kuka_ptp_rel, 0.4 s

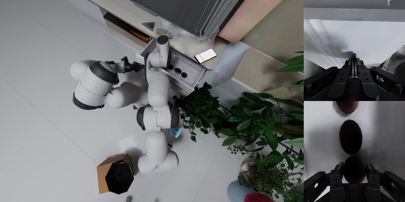R joints -58 41 -16 -72 0 124 76, 336 474 55, 24 11 -96, -78 -57 -26, 41. L joints -35 26 -107 -162 -42 90 8, 127 475 101, 96 -26 -3, 3 2 100, 8. Camera 33 -1 825, 9 22 -97, 94 -33 1

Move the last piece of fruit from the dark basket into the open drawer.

R: PTP_REL {A1 0.02, A2 -0.08, A3 -0.05, A4 -0.38, A5 0.11, A6 0.32, A7 0.13}
L: GRIP(0.1)
